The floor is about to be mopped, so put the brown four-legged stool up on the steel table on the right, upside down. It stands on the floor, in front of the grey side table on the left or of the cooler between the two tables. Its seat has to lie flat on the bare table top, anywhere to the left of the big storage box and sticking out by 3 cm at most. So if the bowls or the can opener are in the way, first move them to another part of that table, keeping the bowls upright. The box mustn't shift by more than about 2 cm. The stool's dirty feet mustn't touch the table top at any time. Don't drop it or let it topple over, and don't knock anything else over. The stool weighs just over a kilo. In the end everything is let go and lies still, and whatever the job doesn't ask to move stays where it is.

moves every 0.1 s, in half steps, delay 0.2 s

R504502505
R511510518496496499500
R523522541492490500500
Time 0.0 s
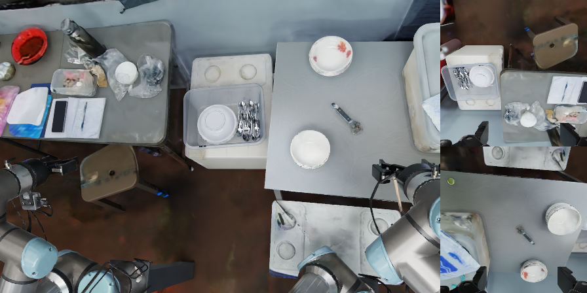C571 R563723302504587550400501505087 L335726317503587549400500506087

R535540569485482500500
R546560601479476500500
R550588633474468497500
R548618663470462496500
R537654689467458495500
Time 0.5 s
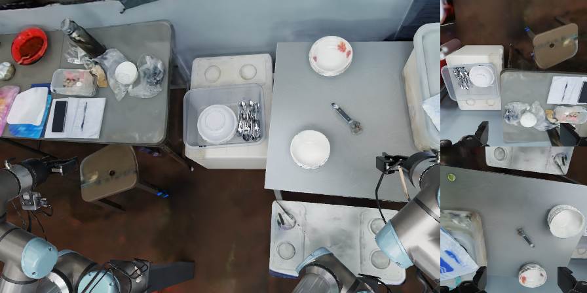C571 R568730313499590543400501495087 L335726317503587549400500506087

R524628651474466495500
R509656664471464494500
R488686672471460492500
R486654637475468493500
R467688649472464491500
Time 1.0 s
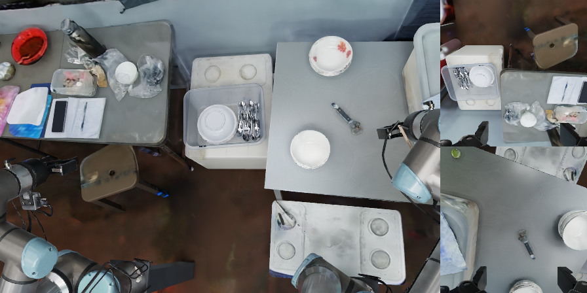C571 R572749335495596529403501478087 L335726317503587549400500506087

R448716651472460489500
R454676620477468492500
R437702620476466490500
R424716612476464490500
R435674586481472491500
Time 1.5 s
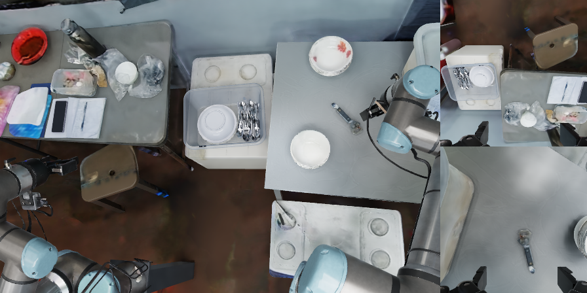C571 R566778357495599514408501460087 L335726317503587549400500506087

R427684580481470491500
R425678566483472491500
R429668556485474492500
R440636543488480493500
R458594527493486496500
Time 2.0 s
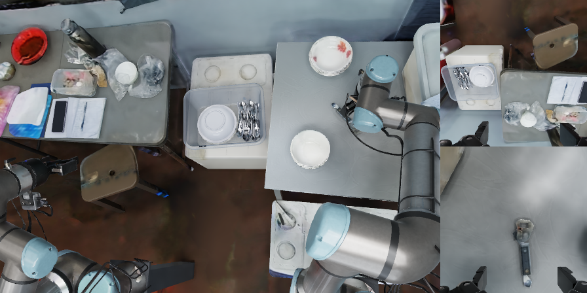C571 R556805369498600504416500446087 L335726317503587549400500506087

R475556516495492497500
R486530508
R493514506
R497508503
R499504502
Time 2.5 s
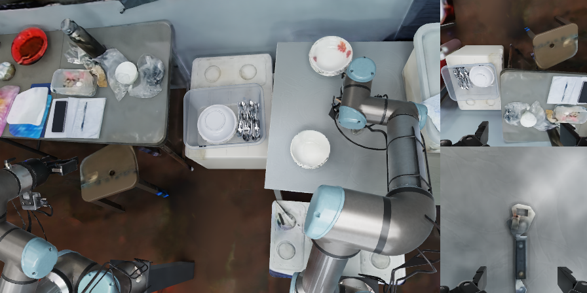C571 R551817372500600500419500441087 L335726317503587549400500506087

hold
hold
hold
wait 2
R499510498500500500460
R497522497500500500460
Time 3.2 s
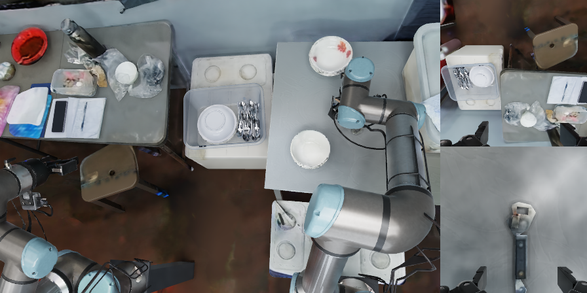C571 R551817373500600500419500441087 L335726317503587549400500506087

R497526497500500500460
R497536497
R497538497500500500473
R498542499500500500489
R498542499
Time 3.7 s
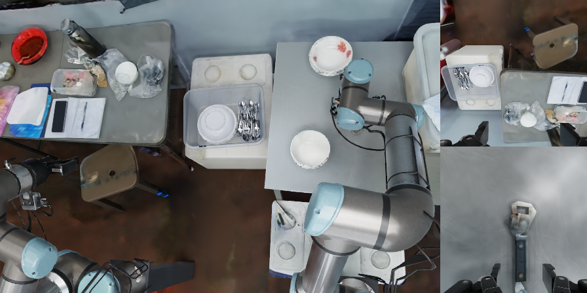C571 R550820373500600500419500441047 L335726317503587549400500506087

R499534498
R499526498
R499520498
R499514498498500501460
R499510498498500501460
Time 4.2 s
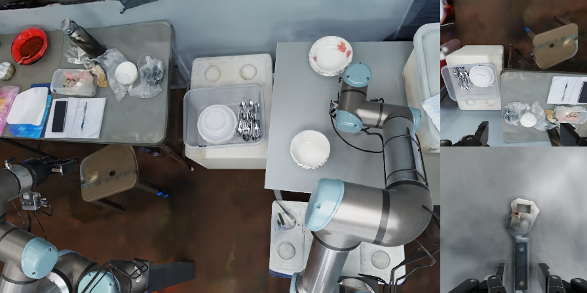C571 R550825373500600500419500441045 L335726317503587549400500506087

R499506498498500501460
hold
R499502498500500500469
R499502498500500500469
R499500498500500500469
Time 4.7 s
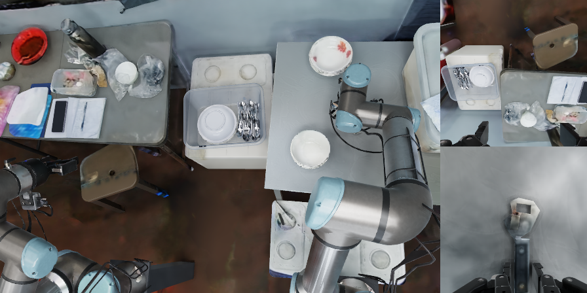C571 R550826373500600500419500441031 L335726317503587549400500506087

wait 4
R499488498
R499476498
R499454498
R500432500
R501438502
R501452502
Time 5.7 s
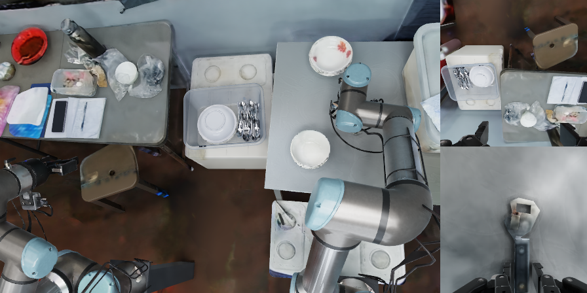C571 R550823372500600499419499441031 L335726317503587549400500506087

R501468502
R501480502
R501488502
R501494502
hold
